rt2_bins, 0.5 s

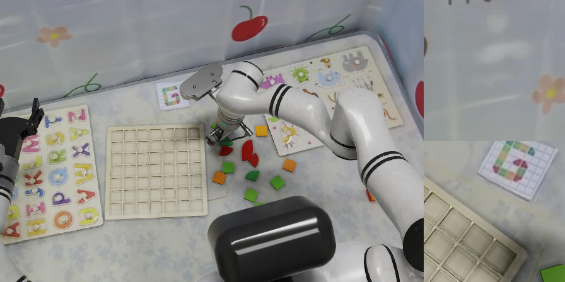R 421 -64 14, 12 6 -99, 41 -91 -1, 23. L 513 327 221, 93 -26 -27, -27 -96 -1, 64. Camera -47 97 1212, 36 -11 -93, -28 -96 0

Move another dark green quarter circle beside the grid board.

0 124 129 139 129 128 147 178 128 128 128 128 128 128 0
